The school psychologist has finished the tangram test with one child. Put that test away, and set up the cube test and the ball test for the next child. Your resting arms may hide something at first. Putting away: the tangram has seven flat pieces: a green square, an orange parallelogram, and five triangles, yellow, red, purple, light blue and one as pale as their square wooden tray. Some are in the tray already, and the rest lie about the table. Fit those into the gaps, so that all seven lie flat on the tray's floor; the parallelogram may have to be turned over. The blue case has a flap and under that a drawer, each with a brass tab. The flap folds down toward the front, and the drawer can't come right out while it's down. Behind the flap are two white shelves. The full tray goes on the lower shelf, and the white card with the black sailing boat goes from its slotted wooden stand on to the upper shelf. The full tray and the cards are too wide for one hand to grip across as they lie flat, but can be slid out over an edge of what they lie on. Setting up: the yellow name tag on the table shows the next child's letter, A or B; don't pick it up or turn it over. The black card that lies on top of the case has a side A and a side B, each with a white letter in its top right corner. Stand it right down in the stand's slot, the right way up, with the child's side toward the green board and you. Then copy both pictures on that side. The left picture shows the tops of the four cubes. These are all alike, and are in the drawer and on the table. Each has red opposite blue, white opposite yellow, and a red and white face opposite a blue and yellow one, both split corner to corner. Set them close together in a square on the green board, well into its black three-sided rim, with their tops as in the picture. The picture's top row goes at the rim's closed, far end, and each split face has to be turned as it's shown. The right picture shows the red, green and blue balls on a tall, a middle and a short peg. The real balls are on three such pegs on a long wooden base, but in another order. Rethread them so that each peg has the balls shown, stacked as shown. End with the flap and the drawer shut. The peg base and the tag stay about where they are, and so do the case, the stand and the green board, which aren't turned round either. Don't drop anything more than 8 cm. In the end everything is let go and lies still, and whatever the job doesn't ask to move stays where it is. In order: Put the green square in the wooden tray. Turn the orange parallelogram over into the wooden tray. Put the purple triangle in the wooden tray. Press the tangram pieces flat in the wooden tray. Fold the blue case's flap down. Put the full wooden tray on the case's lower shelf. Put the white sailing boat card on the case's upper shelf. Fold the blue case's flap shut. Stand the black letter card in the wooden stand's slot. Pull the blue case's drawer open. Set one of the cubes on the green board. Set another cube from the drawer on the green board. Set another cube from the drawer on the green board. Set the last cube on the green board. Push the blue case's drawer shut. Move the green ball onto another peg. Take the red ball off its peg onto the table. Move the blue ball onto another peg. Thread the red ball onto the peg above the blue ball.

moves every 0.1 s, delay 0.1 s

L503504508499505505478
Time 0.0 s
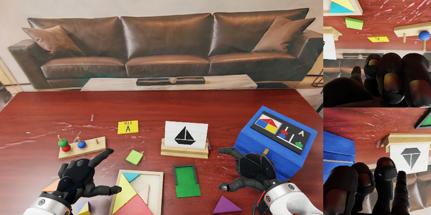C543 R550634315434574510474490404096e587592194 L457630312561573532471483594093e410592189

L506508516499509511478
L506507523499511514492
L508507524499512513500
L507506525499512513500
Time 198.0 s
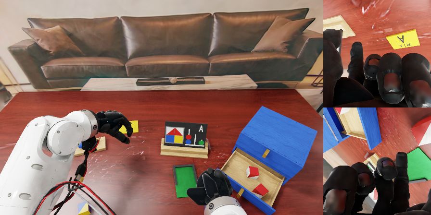C543 R537639298522597494493495400048e603578225 L471622343563576484499522598023e434597237

R502493502500482502500
R502493502500482502500
R502495502499482502500
R502495503499482503500
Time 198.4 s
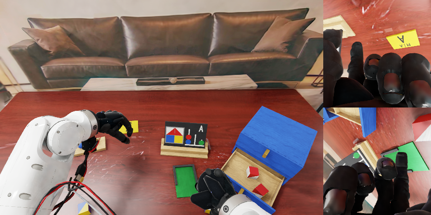C543 R537638298519598497520494402048e611570223 L471622343563576484499522598023e434597237

R502496503499482503500
R503497503500482502500
R503498503500483502500
R504499503499483502500
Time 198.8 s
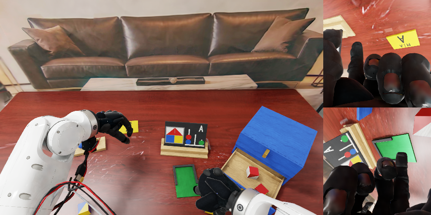C543 R536637298514599501546494411048e615563222 L471622343563576484499522598023e434597237

R503499503499482502500
R503499504499483502500
R503499504499483502500
R503500503499482502500
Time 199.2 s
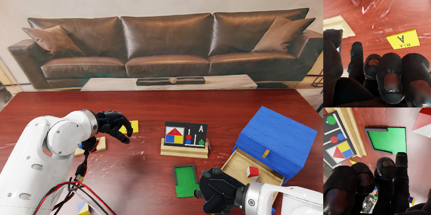C543 R537637298510599502568494427048e616560224 L471622343563576484499522598023e434597237

R502501503499482502500
R501502503499483502500
R501502503498483503500
R501502503498482503500
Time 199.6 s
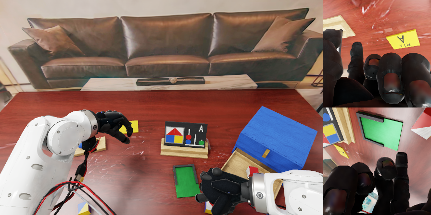C543 R537637298506600502585496447048e614560228 L471622343563576484499522598023e434597237

R501504504499483502500
R501506503499483502500
R501504502499490502500
R501503503499490502500
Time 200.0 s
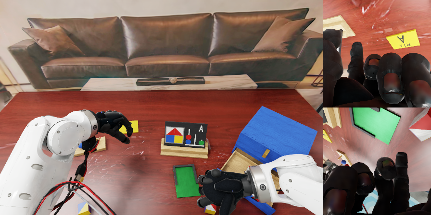C543 R537639298502600501595498469048e611563234 L471622343563576484499522598023e434597237

R500505501499485502500
R499503503499490501500
R500500503
Re499503498
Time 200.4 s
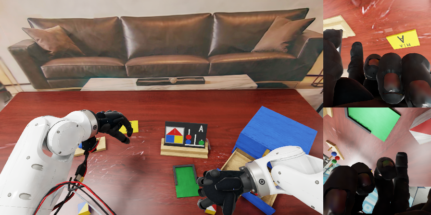C543 R537641299500600500599500483048e608564239 L471622343563576484499522598023e434597237

Re499504498
hold
hold
hold
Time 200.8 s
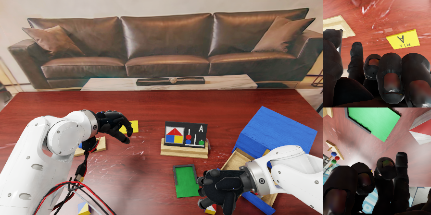C543 R537641299500600500599500484048e607565239 L471622343563576484499522598023e434597237

hold
hold
hold
hold
hold
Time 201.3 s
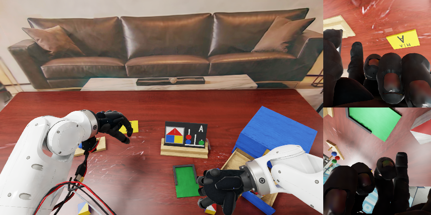C543 R537640299500600500599500484048e607565239 L471622343563576484499522598023e434597237

R500509499500503500500
R500516498500506500500
R501513498499505500500
R501511499
R500510501
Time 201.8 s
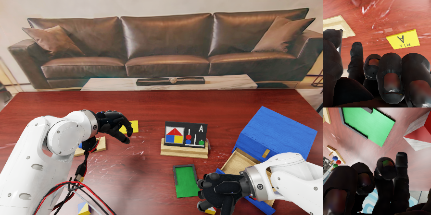C543 R537645299500600500598500478048e607567238 L471622343563576484499522598023e434597237

R500511499500501500500
R500507499
R500507499
R500507500
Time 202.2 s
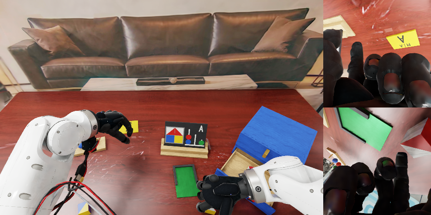C543 R537648299500600500597500477048e606568238 L471622343563576484499522598023e434597237

R500508500
R500508500
R500508499
R500505499
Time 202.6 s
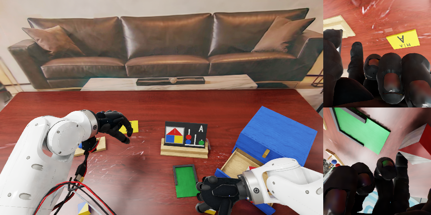C543 R537651299500600500597500477048e605569238 L471622343563576484499522598023e434597237

R501502500
hold
hold
hold
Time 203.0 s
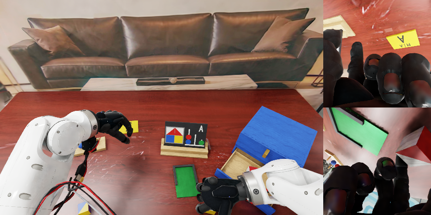C543 R537651299500600500597500477048e604569238 L471622343563576484499522598023e434597237

hold
R500500500500500500460
R499500500500500500460
R500500500500500500485
R500500500500500500486
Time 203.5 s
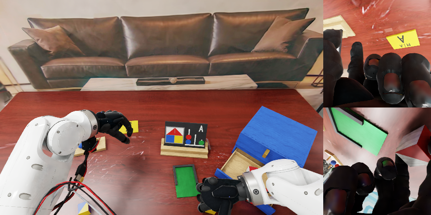C543 R537652299500600500597500477027e604569238 L471622343563576484499522598023e434597237

R500500500500500500486
hold
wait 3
R500488500
R500476501
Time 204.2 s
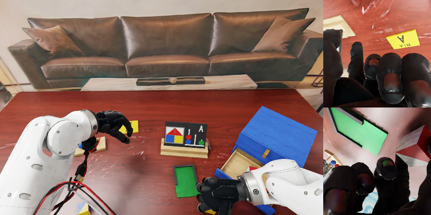C543 R537651298500600499597500477027e605569238 L471622343563576484499522598023e434597237

R496474508501507500490
R492479512501514500490
R490486511500516501490
R489491512500517501490
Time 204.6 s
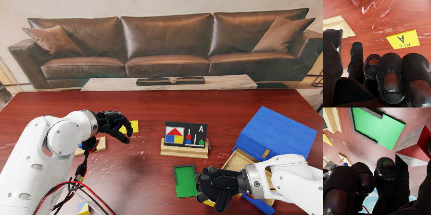C543 R535642302500600500593500464027e608567235 L471622343563576484499522598023e434597237

R489494513500519500490
R489495512500519500490
R488496512500518501490
R487497513500518501490
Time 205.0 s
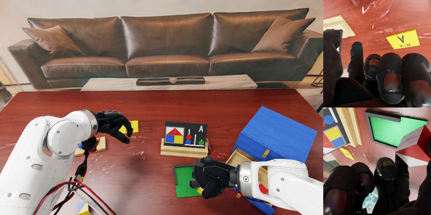C543 R532640309500600500580500439027e608569232 L471622343563576484499522598023e434597237

R486498513500518501490
R486499512500518501490
R486500512500518501490
R487501513500519501490
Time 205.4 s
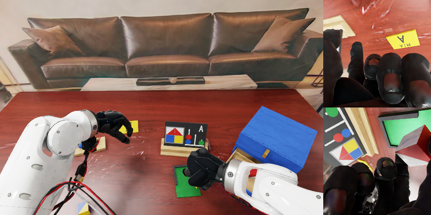C543 R527640315500600500560500420027e605574231 L471622343563576484499522598023e434597237

R486502513499519501490
R486504513499518501490
R486504512500517501490
R490506510500515500490e478519500
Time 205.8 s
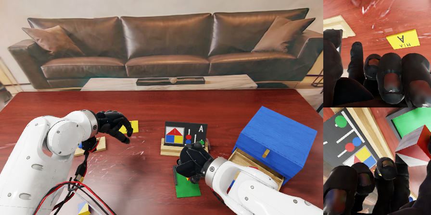C543 R522641321500600500535500406027e598581232 L471622343563576484499522598023e434597237

R492506508499511500490e481515499
R494505506499509501490
R497504506500508501490
R497505504500507500490
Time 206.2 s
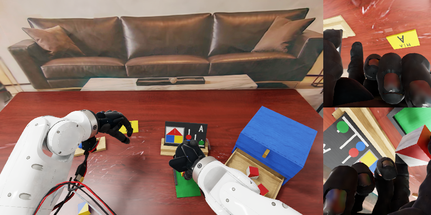C543 R519643325500600500520500402027e591586232 L471622343563576484499522598023e434597237

R497505504500506500490
R496505504499505500490
R497505504499506500490
R497502503500504500490
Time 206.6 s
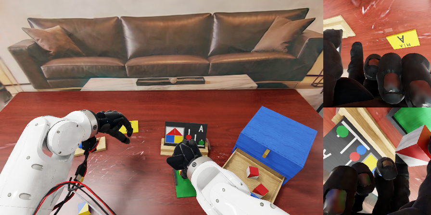C543 R518645327500600500511500401027e587588233 L471622343563576484499522598023e434597237

R498501501
hold
hold
hold
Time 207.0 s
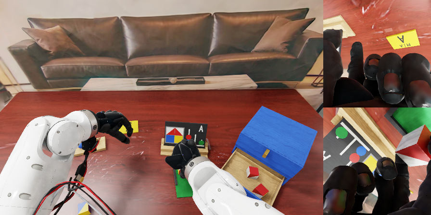C543 R518645327500600500509500400027e585589233 L471622343563576484499522598023e434597237

hold
R500505501498500500490
R500509502497499500490
R500509502497499500490
R500507501
R499507500
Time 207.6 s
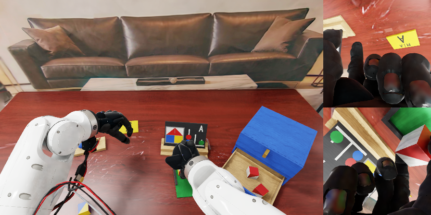C543 R518648328500600497510497401027e584589234 L471622343563576484499522598023e434597237

R499506500
R498504501
R496502503
R496501504
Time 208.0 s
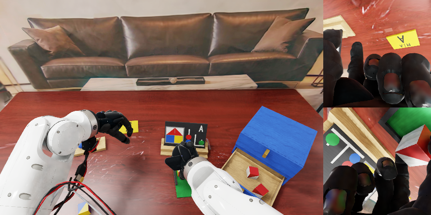C543 R517650328500600496510496401027e583590235 L471622343563576484499522598023e434597237

R497500502
R499500501
hold
hold
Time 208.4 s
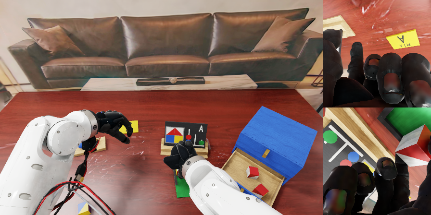C543 R516650329500600496510496401027e582590235 L471622343563576484499522598023e434597237

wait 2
R500500500500499500516
R500500500500499500516
R501500500500500500509
hold
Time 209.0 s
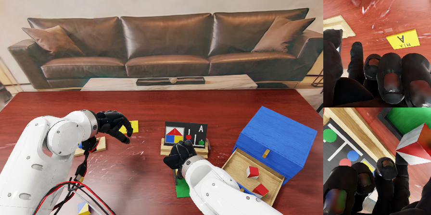C543 R516650329500600496511497401036e582590236 L471622343563576484499522598023e434597237

hold
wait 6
R499487499500500500506
R499475499500500500506
R502458501500502501500
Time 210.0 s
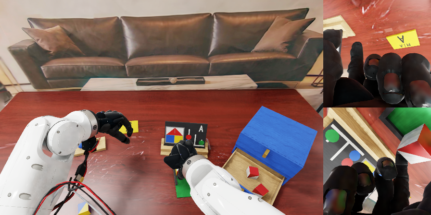C543 R517648328500600496510496401039e583589235 L471622343563576484499522598023e434597237

R506449501500504500500
R512453499501507500500
R516462496501510501500
R523476492499514501500
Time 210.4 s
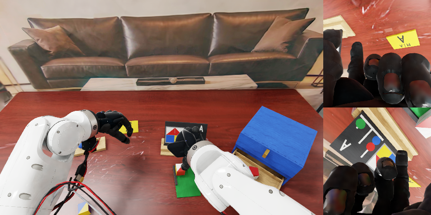C543 R521630328500600495502495400041e588586236 L471622343563576484499522598023e434597237

R526484491499516500500
R529490490498517500500
R529492489498518500500
R529494490498518500500
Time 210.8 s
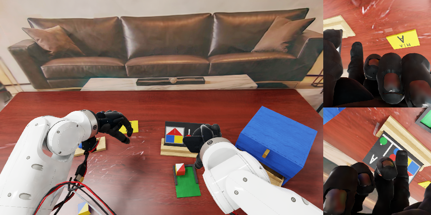C543 R532624324498600493477493403041e591585233 L471622343563576484499522598023e434597237

R528495490498517500500
R529496490499517500500
R529497490499517500500e501503491
R529498489498518500500e500503492
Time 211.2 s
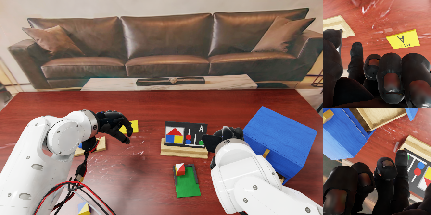C543 R545622320496600492453491412041e593585230 L471622343563576484499522598023e434597237

R528498490498518501500
R528498490498518501500
R530498490498518500500
R529499490498517500500
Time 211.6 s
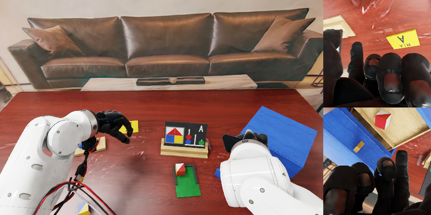C543 R557622316494599490432488428041e593586228 L471622343563576484499522598023e434597237

R529501491498518500500e487513487
R530503491498518500500e481518485
R529508488497519502500
R528513490498517501500
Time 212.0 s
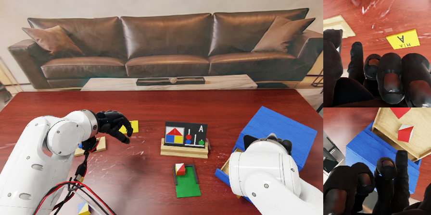C543 R569622312491599490416487448041e590590224 L471622343563576484499522598023e434597237

R523517492499515500500e481514489
R513514494498509500500e476516488
R505517495498504501500
R505517498500503500500
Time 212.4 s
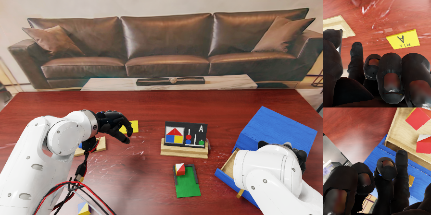C543 R577627310489599490408486463041e584594221 L471622343563576484499522598023e434597237

R504517497e480511490
R503514498499502500500e474513489
R501513497499502501500
R502510498
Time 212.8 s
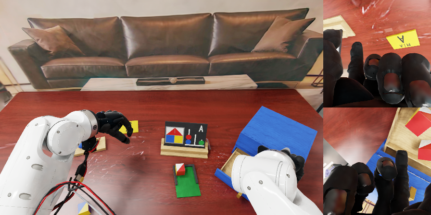C543 R578633309489599490407487465041e577597217 L471622343563576484499522598023e434597237

R502508498499501501500e482507494
R502508498e478508494
R501509498
R502509498500502500500
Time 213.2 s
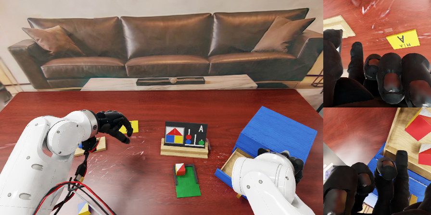C543 R579635309489599490407486466041e572599215 L471622343563576484499522598023e434597237

R501506499
R500503499e489503498
Re490503498
R499502499
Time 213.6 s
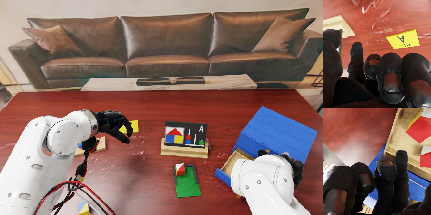C543 R579637309489599490407486467041e570600215 L471622343563576484499522598023e434597237

hold
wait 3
R500509500
R500515501
R500517500499499500500
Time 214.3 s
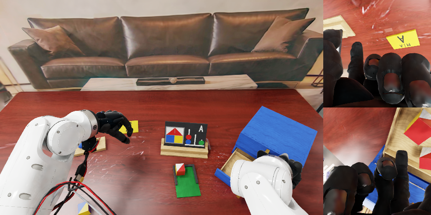C543 R579640309489599490407486467041e569600214 L471622343563576484499522598023e434597237

R499511500
R499509500e492502498
R499509500e491502499
R500509499
